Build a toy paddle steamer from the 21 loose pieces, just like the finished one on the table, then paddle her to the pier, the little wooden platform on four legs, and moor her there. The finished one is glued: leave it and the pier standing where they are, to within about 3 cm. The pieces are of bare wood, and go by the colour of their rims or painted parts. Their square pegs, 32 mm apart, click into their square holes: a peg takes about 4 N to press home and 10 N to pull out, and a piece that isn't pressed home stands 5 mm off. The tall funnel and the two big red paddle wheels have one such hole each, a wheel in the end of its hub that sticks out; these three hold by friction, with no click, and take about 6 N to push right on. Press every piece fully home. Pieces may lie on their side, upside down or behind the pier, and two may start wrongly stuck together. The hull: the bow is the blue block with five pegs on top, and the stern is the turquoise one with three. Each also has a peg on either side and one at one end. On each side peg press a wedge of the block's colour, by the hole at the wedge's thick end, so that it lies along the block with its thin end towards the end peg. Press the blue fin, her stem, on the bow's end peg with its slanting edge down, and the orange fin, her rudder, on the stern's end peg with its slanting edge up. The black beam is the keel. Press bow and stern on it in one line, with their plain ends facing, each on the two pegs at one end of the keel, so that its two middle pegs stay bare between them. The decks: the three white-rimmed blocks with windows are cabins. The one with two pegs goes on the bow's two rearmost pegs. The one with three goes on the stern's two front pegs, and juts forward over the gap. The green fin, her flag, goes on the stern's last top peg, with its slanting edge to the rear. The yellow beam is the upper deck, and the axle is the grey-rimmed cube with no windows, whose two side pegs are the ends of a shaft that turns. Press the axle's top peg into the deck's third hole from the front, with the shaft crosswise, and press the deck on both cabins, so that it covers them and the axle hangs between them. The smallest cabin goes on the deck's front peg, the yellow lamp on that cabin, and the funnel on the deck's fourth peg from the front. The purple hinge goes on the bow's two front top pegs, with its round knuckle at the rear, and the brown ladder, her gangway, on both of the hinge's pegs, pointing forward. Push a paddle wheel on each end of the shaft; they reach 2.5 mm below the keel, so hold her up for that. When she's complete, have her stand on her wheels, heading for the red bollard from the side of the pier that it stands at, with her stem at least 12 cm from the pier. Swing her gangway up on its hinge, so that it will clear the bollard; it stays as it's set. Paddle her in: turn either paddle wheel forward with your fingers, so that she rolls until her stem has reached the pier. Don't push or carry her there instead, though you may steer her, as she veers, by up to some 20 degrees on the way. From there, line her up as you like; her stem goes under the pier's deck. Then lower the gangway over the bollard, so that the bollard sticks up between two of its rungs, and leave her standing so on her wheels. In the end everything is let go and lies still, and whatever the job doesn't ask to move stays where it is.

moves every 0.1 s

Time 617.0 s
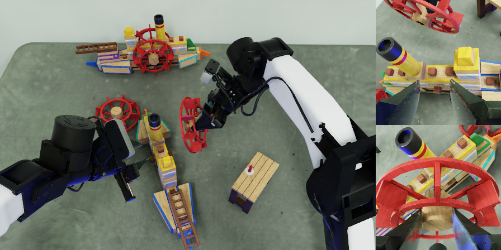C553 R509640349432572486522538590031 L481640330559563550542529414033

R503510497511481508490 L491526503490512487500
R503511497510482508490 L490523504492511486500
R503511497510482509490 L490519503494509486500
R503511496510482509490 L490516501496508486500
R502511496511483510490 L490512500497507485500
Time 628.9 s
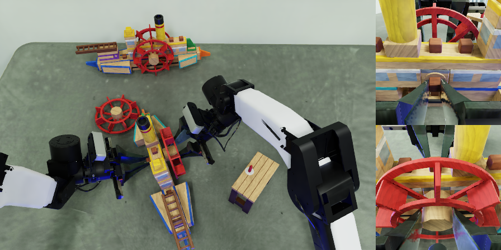C553 R495662343425561474469503595031 L481662338592524530532497405013

R493498493500496505490 L504493499503502499490
R492498494499496504490 L504494499503502499490
R492498494498495502490 L504494499503502499490
R492498493497496500490 L503495499502502499490
R492498492497497499490 L504495498502503499490
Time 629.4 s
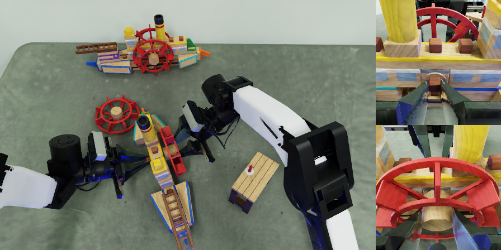C553 R495661343426560472467504594031 L481662338592524531532498405013

R491499491498498501490 L505494498502503498490
R490499489500499503490 L505494497502503498490
R489500490500499504490 L504494497502503498490
R489500490499498503490 L504495497502503498490
R489500490498497502490 L504495497502503499490
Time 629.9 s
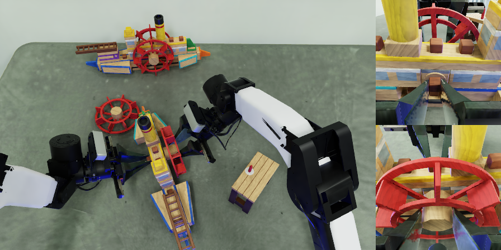C553 R495661343425560473468503595031 L482661339592524530532498405013

R489500490498497502490 L504495497502503499490
R491500492499498501490 L503497497501502499490
R494501494 L501499497500501499490
R496501495500499500490 L500501497499501499490
R497501496 L499502498
R498502498 L498503498498500500490
R498502498 L499503497
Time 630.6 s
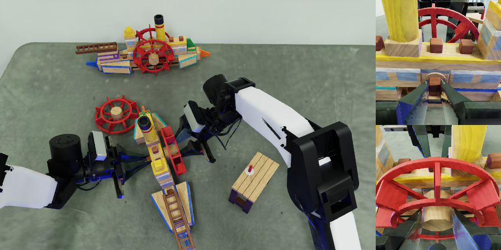C553 R495661343425560473468503595031 L482661339592524530532499405013

R498502497 L499503498
R498502497 L498503498
R498502498 L498503498
R498502498 L499503498
R498502497 L499503498
R498502497 L499503498
R498502498 L499503498
R498501498 L499502498
R499501498 L499502498
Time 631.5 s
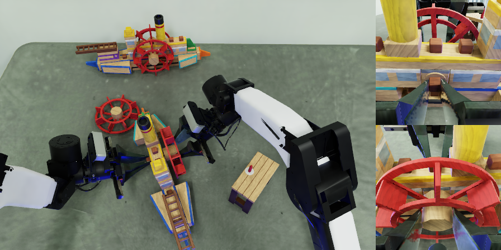C553 R495661343425560473468503595031 L481662338592524530532498405013

hold
hold
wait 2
L500500500500500500515
L500500500500500500515
L500501501500500500512
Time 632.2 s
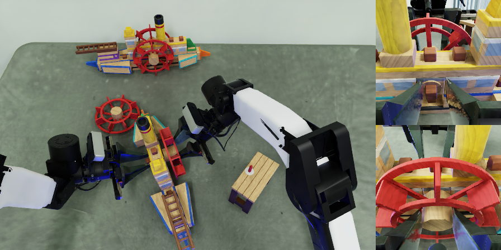C553 R494662342425560473468503595031 L482660337594521527528499404026

L497508504497497502500
L497508505497496502500
L497508505497496502500
L497508505498496502500
L489506502498496503500
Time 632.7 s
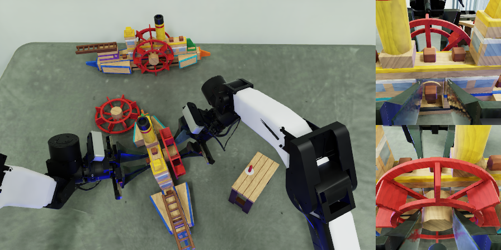C553 R494662342425560473468503595031 L482660337594522528529499404027

L480504499498497503500
L472497493
R502499501 L468491487500501500500
L472488494503501505500
L477487504506500509500
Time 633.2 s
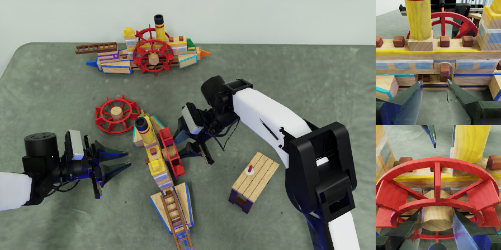C553 R494661342425560472467503594031 L469658338590528533533502406027

L484489517508499514524
L488493526508498517524
L489495530507498518514
L488496530506499517500
L486499530505500517500
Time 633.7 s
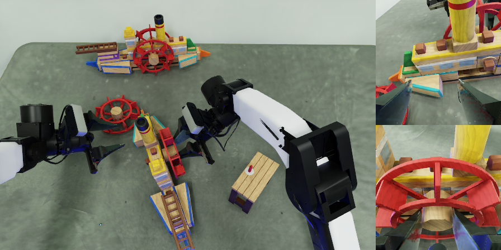C553 R494661342425560472467503595031 L463653353579546541533523409051

L485500529504500518500
L486501528504501519500
L486501528504503519500
L488503525503505520500
L490504522502506520500
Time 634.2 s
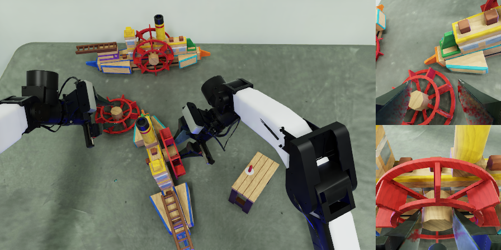C553 R494661342425561472468503595031 L457653369562565544521540411051

L493506517501508520500
L494506515501509519500
L496507512501510519500
L497506511500511519500
L498507508499511518500
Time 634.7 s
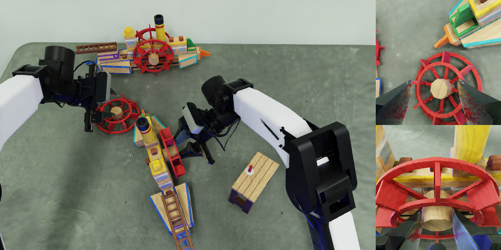C553 R494661342425561472468503595031 L456654377544581539494546412051

L497507506499512518500
L497507504498513518500
L498507503498513517500
L499508500497513517500
L499508500497514517500
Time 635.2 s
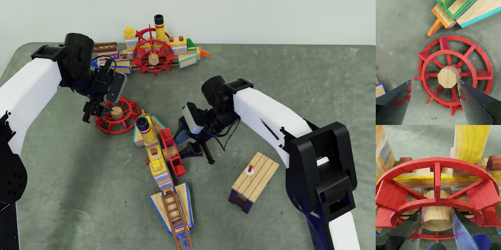C553 R494661342425561472468503595031 L455656381527590534467541415051

L499507498497514516500
L498507497496514516500
L498506497496515516500
L498507495495515516500
L498507494494515516500
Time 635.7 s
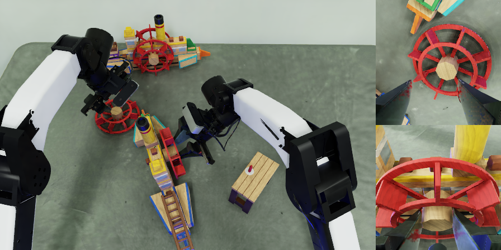C553 R494661342425561472468503595031 L455657382506596528437525426051

L497507493494515516500
L496508492494515515500
L496508492494515515500
L496510494494513513500
L496512496494511511500
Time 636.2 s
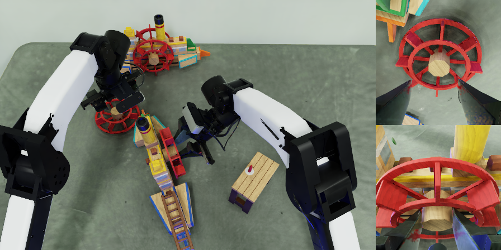C553 R494661342425561472468503595031 L455659382488596524419505441051

L496510496495507506500
L496509497496503502500
L497509499497501500500
L498510499497501499500
L497510499497501499500
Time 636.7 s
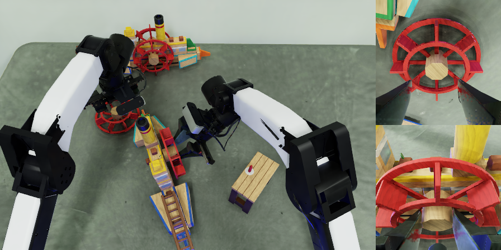C553 R494661342425561472468503595031 L454662382485596523417500445051

L497510500
L498510499497500499500
L499508498497500499500
L499505497
L499504496
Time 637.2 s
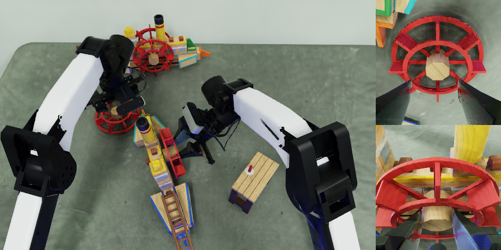C553 R494661342425561472468503595031 L454663383485596523416500445051

L499504496
L499505496497500499500
L499504497
L499502498
hold
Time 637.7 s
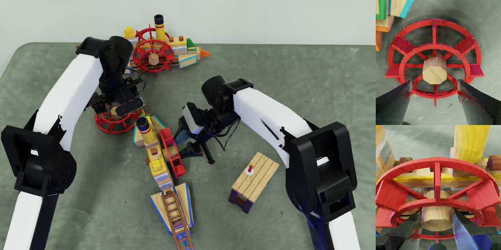C553 R494661342425561472468503595031 L453664382485597521417499445051

hold
hold
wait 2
L500503501
L499506502
L499508503
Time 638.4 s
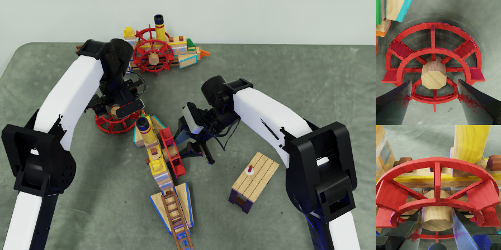C553 R494661342425561472468503595031 L453666382485597520416498445051

L499508503
L499509503
L499508504
L499505503
L498506503
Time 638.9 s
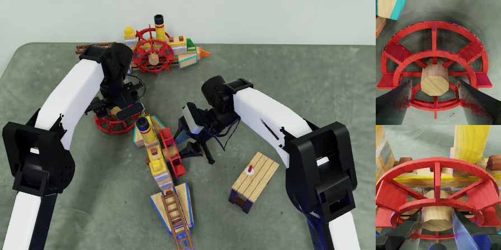C553 R494661342425561472468503595031 L453670383485597521416499445051

L498507502
L499507502
L499508502
L499507502
L499506501
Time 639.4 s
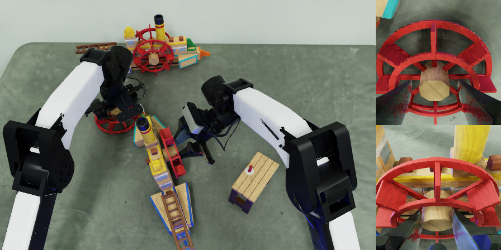C553 R494661342425561472468503595031 L452673384485597521416499445051

L500504501
L500503500
L500503500
L500503499
hold
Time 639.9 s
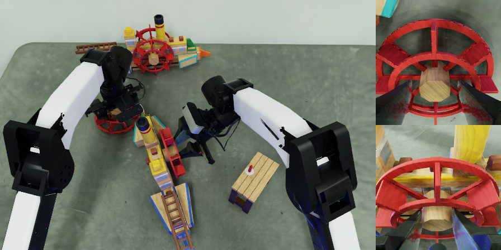C553 R494661342425561472468503595031 L452673384486597521416500445051

L500502500
hold
hold
hold
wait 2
L500500500500500500460
